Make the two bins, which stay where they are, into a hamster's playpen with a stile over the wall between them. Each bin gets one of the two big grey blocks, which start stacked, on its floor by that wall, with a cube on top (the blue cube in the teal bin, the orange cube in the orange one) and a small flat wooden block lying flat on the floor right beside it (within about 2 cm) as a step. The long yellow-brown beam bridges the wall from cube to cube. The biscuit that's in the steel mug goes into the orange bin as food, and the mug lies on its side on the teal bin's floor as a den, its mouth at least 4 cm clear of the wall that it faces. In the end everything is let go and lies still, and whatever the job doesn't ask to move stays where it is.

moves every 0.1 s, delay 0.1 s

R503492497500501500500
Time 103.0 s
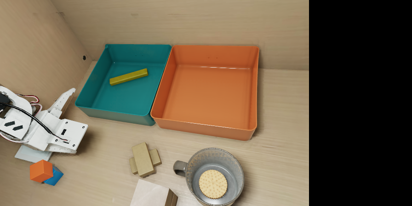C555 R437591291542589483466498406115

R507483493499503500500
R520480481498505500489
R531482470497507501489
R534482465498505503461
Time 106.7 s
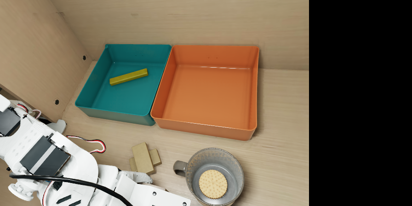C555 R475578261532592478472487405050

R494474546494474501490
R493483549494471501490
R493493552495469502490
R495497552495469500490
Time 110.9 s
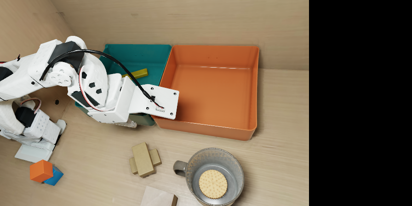C555 R473579295520598495471501404049

R499504482506535501500
R496508483506535503500
R494511483506534505500
R492517484505534507500
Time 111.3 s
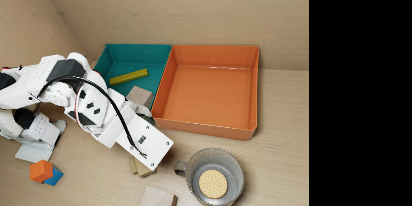C555 R472582287514599494424507435048

R491521485505533509500
R495521490503522507500
R497520494502513505500
R499512497501506502500
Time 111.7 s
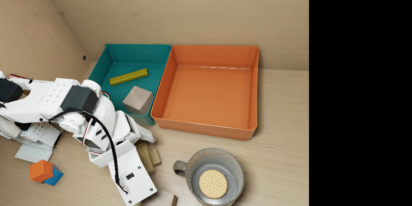C555 R470588283504600496408502461048

R499504498
hold
hold
R501506497
R502512495500503499500
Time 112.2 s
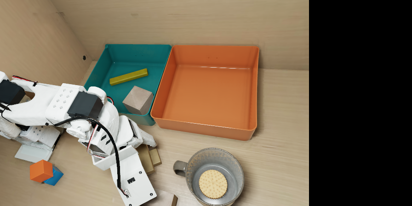C555 R470591282503600496407501464048

R501513496
R500511498
R500506499500501500460
R500503499500501501460
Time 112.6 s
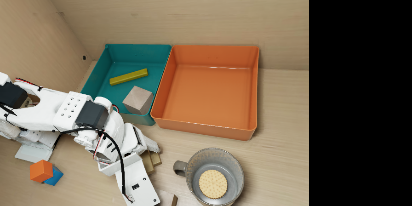C555 R470595281503600496406501465036

R500501499500501500465
R499501499500501501472
R499501500500501501472
R500501500500501500472
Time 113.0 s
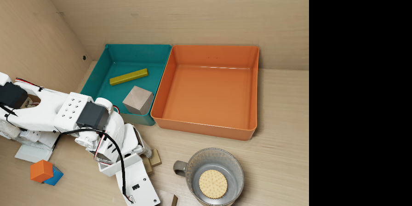C555 R470595281503600496406501465029

R499491502500500499490
R498481504499499498490
R496466513498494494490
R494455521497489490490
R490459531497483490490
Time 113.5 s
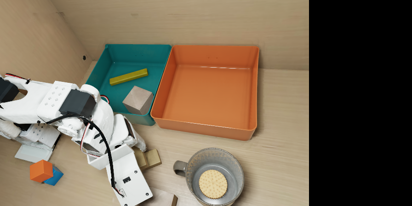C555 R469586284508600495407506463029

R487467537498480491490
R482480544498474494490
R479490548499471496490
R477499549499469499490
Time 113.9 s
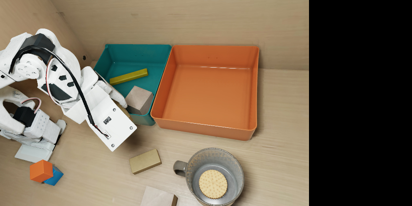C555 R462575302519598497427513433029

R476501548499467500490
R481511539498471503490
R487520530498476504490
R493534520497483506490
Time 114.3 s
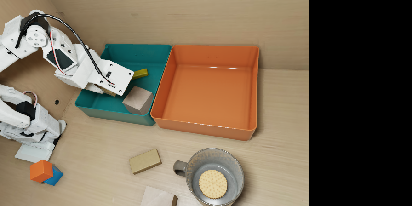C555 R455578317517599502454510412029

R497544512496488507490
R498538505497493505490
R499528502498495503490
R500518501499497501490
